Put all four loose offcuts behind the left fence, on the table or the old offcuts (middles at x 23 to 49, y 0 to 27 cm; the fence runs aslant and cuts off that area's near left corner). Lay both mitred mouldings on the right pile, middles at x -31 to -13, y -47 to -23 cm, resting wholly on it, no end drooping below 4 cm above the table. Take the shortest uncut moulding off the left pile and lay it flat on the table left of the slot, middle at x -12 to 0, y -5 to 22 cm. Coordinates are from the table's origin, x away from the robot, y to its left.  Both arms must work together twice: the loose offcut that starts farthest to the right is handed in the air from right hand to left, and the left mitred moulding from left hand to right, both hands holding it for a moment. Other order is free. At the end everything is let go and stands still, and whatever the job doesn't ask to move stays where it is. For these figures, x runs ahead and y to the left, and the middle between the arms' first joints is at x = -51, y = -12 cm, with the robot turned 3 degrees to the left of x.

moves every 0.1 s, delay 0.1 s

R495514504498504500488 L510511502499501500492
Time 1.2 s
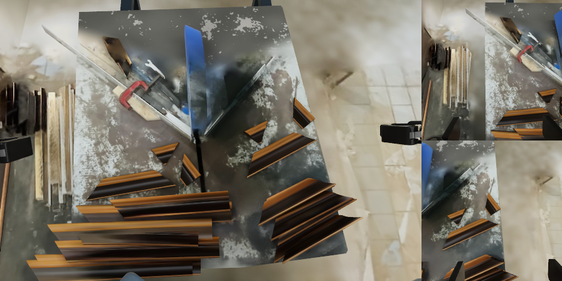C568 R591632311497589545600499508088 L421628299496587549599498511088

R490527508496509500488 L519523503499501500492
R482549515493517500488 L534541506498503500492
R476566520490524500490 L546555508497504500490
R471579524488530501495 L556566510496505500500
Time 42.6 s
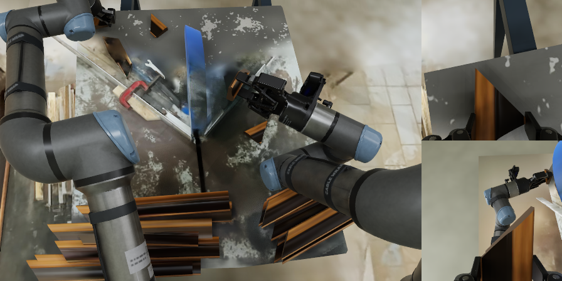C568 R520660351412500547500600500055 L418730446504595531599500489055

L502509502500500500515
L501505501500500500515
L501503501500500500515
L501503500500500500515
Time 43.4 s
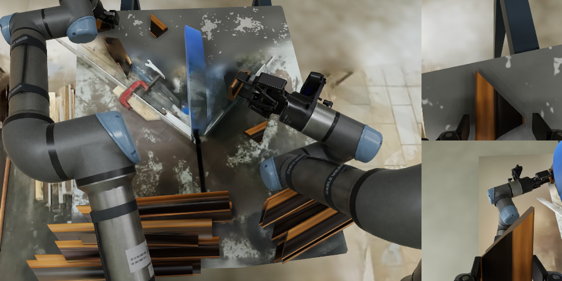C568 R520660351412500547500600500055 L419733447503595531599500489070

hold
hold
hold
L501484494
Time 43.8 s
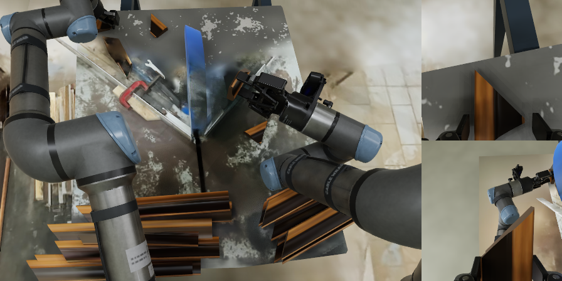C568 R520660351412500548500600500055 L419733447503595530599500489070

L502469488500500499500
L514452472497503493509
L525438460495505486509
L540437446491507480509
L552440436489509475509
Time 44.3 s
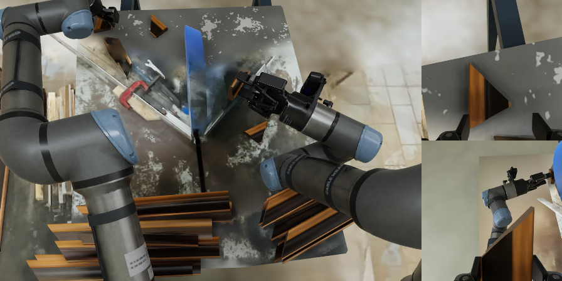C568 R520660351412500548500600500055 L422724441509596527599494487074

L561444430487510472500
L567446427486511470500
L569448425485512468500
L571448425484512467500
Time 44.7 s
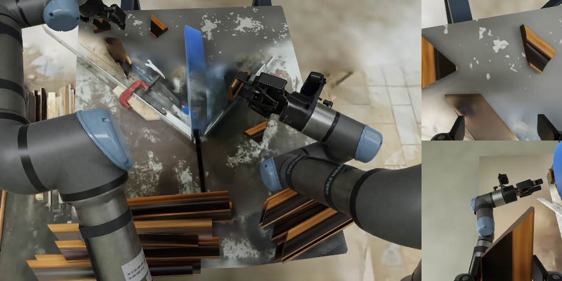C568 R520660351412500547500600500055 L438710423535593513593468481079

L571448425484513466500
L571448425484513465500
L571447425484513465500
L570447425483512465500
